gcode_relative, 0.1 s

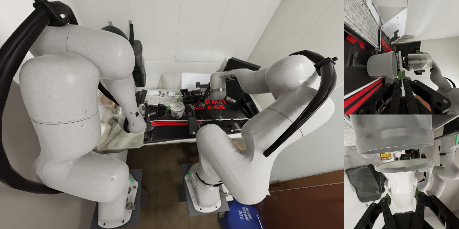R 486 -136 200, -9 100 0, -100 -9 0, 65. L 453 -77 125, 42 -91 -5, 2 -4 100, 6. Camera -102 -7 719, 63 -11 -77, -11 -99 5

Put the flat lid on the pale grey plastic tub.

T1 G91 G1 X0.0 Y0.0 Z0.0 A0.0 B0.0 C0.0 S24.8
T2 G91 G1 X1.5 Y-2.9 Z-0.1 A0.0 B0.0 C0.0 S0.0
